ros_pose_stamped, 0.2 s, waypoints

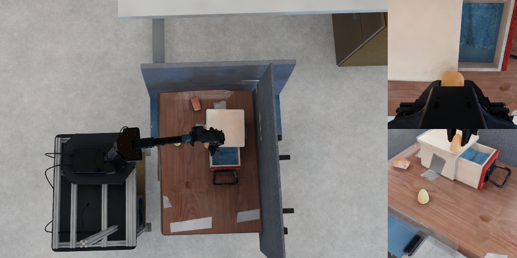R 370 55 141, -4 -1 -100, 4 -100 1, 28. Camera 313 -104 1475, 0 16 -99, 100 0 0
pose: {position: {x: 0.3702, y: 0.0547, z: 0.1406}, orientation: {x: 1.000, y: 0.022, z: -0.021, w: 0.005}}
gripper: {position: 0.0279}

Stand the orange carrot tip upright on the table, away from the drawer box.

pose: {position: {x: 0.3603, y: 0.0090, z: 0.1705}, orientation: {x: 1.000, y: 0.018, z: 0.003, w: 0.004}}
gripper: {position: 0.0000}
